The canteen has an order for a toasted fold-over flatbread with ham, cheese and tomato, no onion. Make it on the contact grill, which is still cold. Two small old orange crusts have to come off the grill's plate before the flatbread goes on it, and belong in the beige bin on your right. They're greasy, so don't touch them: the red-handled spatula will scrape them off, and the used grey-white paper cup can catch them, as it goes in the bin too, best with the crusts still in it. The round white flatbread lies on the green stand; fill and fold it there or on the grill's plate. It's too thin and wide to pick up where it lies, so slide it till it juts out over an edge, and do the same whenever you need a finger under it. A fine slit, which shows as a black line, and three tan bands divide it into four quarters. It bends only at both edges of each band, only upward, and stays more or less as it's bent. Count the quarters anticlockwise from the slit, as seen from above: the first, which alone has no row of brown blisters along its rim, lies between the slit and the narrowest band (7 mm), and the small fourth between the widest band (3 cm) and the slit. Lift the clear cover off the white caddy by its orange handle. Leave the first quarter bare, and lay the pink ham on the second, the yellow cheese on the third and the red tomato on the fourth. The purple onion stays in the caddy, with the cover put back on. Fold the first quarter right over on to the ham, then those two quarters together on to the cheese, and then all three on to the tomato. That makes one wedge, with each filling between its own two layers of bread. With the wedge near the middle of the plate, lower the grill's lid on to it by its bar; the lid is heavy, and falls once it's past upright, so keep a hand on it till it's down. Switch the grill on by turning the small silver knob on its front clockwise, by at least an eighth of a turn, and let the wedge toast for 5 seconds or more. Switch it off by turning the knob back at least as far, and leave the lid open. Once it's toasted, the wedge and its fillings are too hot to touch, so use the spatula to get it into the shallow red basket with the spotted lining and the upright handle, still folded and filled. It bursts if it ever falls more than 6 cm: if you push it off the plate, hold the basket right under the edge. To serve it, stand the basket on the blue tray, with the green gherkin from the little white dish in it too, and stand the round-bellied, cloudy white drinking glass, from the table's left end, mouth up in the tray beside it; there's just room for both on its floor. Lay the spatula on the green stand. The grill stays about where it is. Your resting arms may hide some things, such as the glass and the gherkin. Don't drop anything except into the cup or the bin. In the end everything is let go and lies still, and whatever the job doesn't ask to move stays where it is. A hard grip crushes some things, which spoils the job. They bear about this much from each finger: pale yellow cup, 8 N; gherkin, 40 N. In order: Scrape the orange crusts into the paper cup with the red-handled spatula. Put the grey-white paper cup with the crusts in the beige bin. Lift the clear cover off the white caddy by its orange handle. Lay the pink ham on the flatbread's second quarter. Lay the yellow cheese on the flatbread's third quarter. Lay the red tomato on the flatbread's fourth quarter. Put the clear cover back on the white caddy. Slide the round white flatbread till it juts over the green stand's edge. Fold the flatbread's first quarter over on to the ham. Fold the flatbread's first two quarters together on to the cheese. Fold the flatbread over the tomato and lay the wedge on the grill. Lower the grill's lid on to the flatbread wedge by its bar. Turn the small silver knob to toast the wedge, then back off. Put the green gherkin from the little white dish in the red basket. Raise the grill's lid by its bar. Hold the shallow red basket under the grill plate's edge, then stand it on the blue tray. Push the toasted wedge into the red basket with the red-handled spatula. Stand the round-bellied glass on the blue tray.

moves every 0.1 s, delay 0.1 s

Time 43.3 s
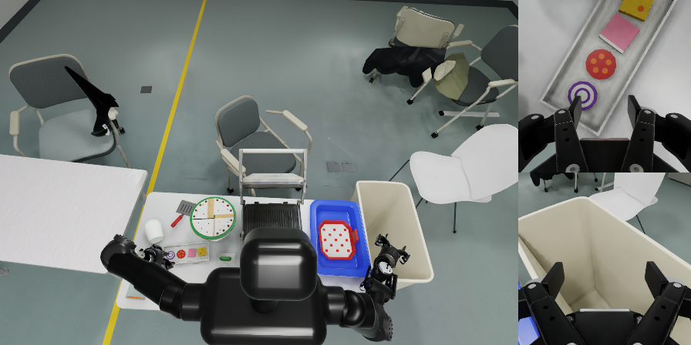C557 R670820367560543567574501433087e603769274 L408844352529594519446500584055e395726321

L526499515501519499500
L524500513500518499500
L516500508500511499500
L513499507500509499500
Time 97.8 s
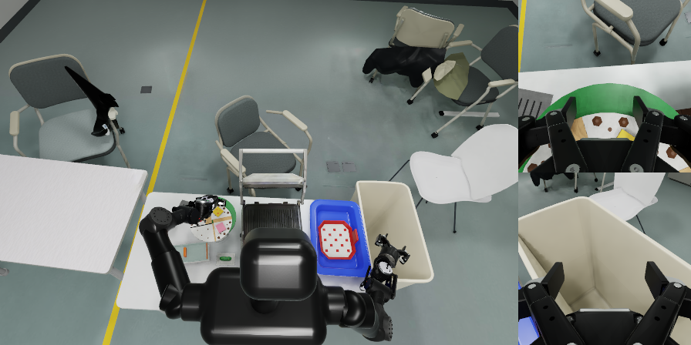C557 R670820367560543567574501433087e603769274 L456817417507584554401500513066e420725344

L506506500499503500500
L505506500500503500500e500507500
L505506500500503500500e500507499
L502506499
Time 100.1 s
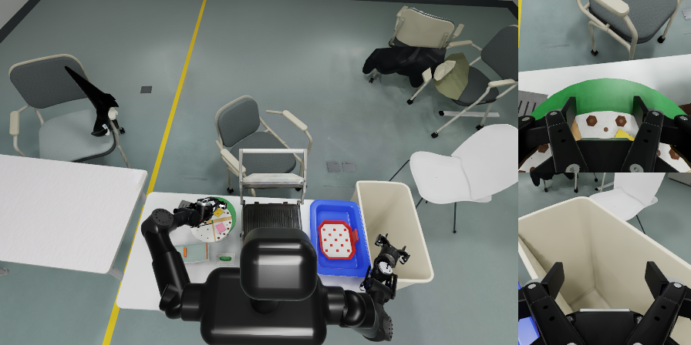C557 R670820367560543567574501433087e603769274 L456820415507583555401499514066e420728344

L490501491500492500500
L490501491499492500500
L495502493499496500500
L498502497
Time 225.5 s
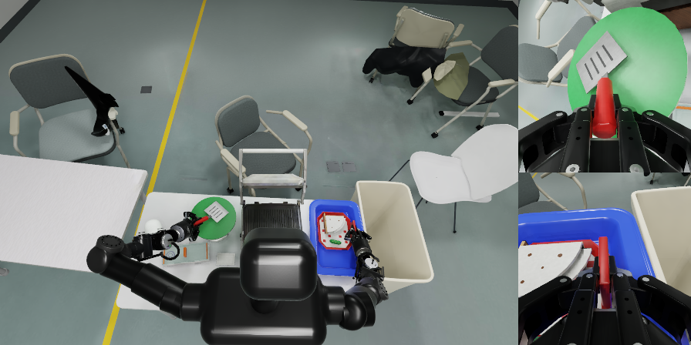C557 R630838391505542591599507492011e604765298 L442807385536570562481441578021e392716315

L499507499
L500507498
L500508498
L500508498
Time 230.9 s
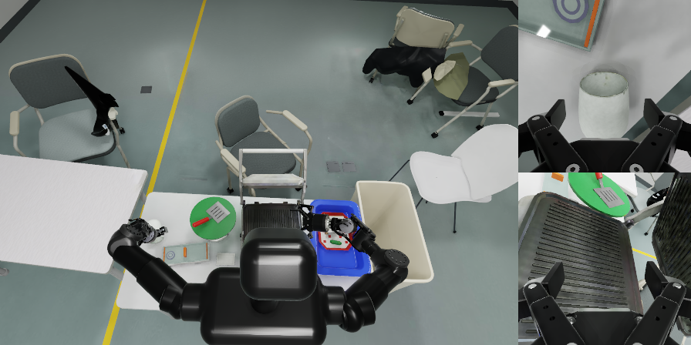C557 R540795380415546525500452588086e617738314 L383835375487595527591501542087e399722327

R472481492504489495500e493479520
R474480492503490494500e493474520
R478480494503491493500
R480481495503492494500
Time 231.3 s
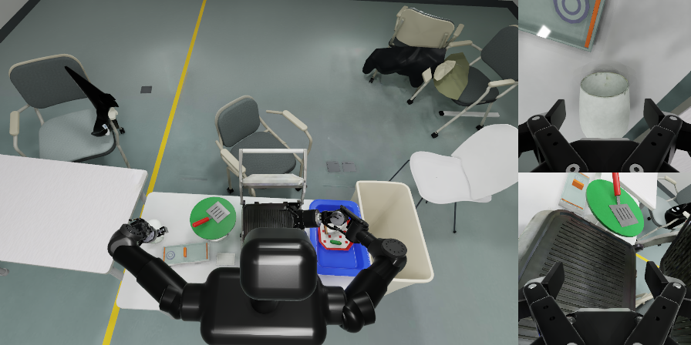C557 R529787377417553515483449584086e615731320 L383835375487596527591501542087e399722327

R483486494502493495500
R490492497501496498500e494481511
R492494497500497498500e494479510
R494492499501497496500
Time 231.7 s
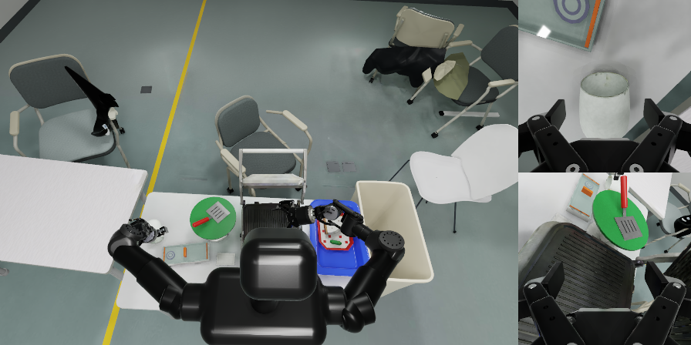C557 R524784375419557509474450583086e612726325 L383835375487596527591501542087e399722327

R492491498501497497500
R493494497500498498500
R494495497500498499500e494483507
R495496498500498499500e493480507
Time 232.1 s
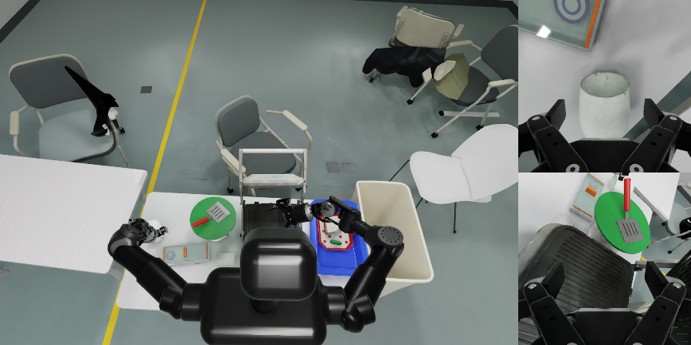C557 R521782374420560507470451582086e610721327 L383835375487596527591501542087e399722327

R496495500502498498500
R496495499
R496496498500498499500
R497497500e493485505
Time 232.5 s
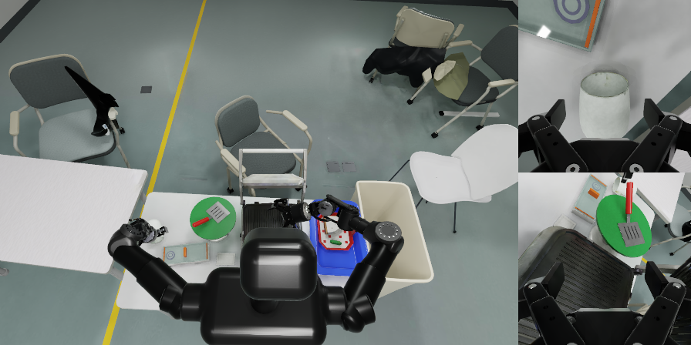C557 R519780373421561505467451580086e609716329 L383835375487596527591501542087e399722327

R498498501e494486504
R500498502
hold
hold
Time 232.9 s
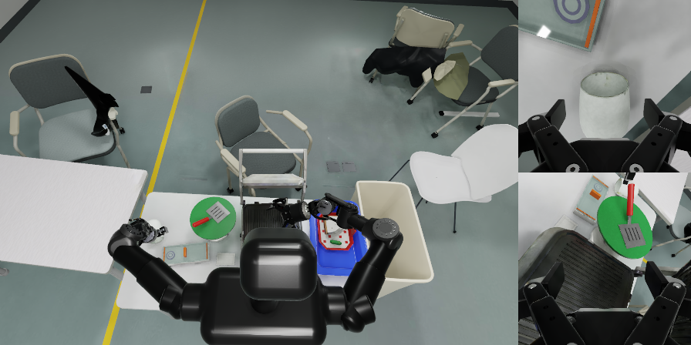C557 R519779374421561505466450580086e607714330 L383835375487596527591501542087e399722327

hold
hold
hold
hold
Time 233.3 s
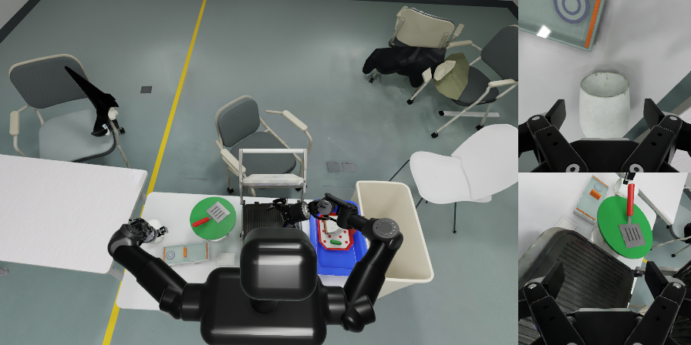C557 R519779374421561505466451580086e607714330 L383835375487596527591501542087e400723328

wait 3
L499510503
L498520506
L499523505
L500521503
L500517502
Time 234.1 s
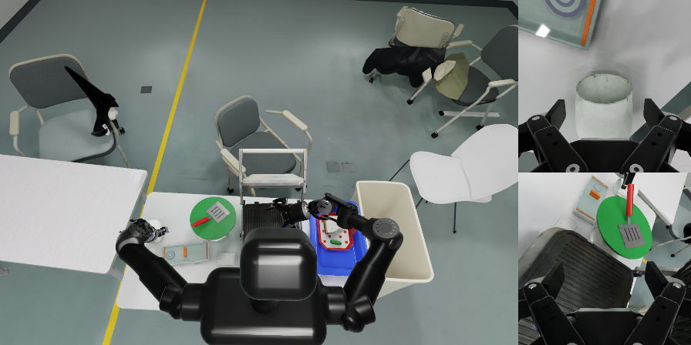C557 R519779374421561505466451580086e607714330 L381842378487595527591501542087e402729330

L501510500
L501508501
L500507503
L501508502
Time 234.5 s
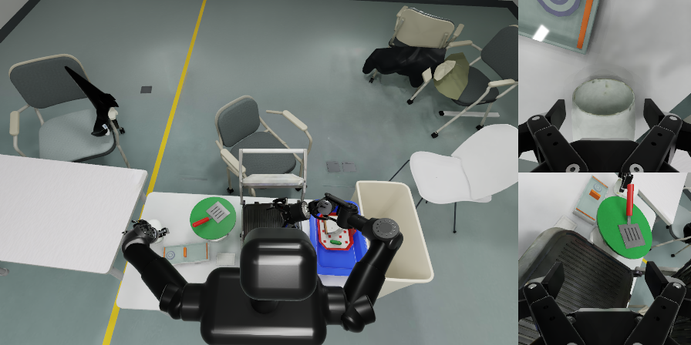C557 R519779374421561505466451580086e607714330 L381846378487595527591501542087e404734331

L501507501
L501506501
L500506502
L500506502
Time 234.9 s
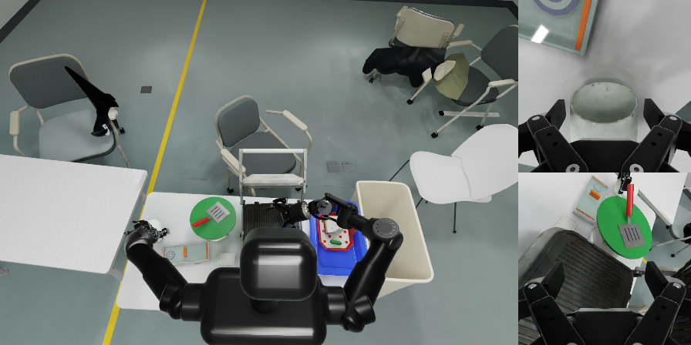C557 R519779374421561505466451580086e607714330 L381849379487596527591501542087e405737331

L501505501
L501503501500500500460
L501501501500500500460
L501500501500500500460
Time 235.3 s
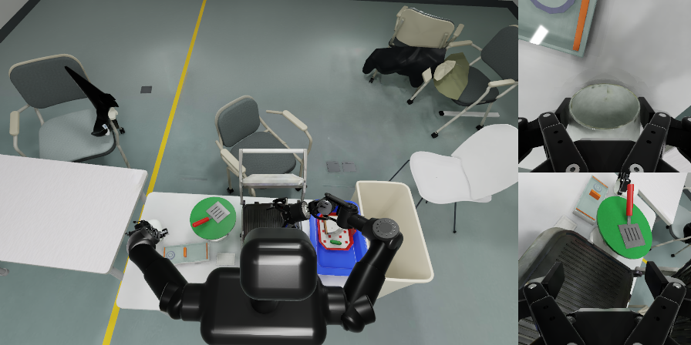C557 R519779374421561505466451580086e607714330 L381850379487596526591501542074e406739331

L501500500500500500460
L501500500500500500460
L501500500500500500460
hold
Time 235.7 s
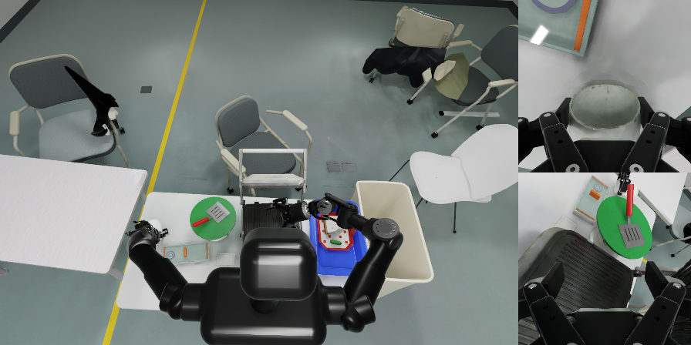C557 R519779374421561505466451580086e607714330 L381850379487596526591501541074e405737331

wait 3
L501481498501499500490
L503463497
L511465500506496498490
L524478501510493496490
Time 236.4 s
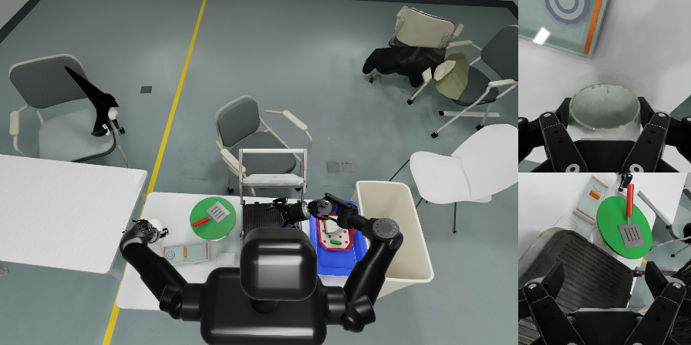C557 R519779374421561505466451580086e607714330 L384841378487595529590499543074e402729329

L531488495508493495490
L529487495509494494490
L530486494510494492490
L524488494508495492490
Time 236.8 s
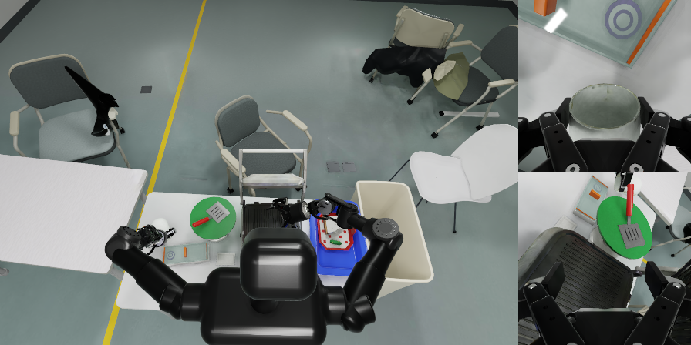C557 R519779374421561505466451580086e607714330 L398836375493591540585484551074e397721323

L526481494509496490490
L530473493512496487490
L531465492512497485490
L527462492512497485490
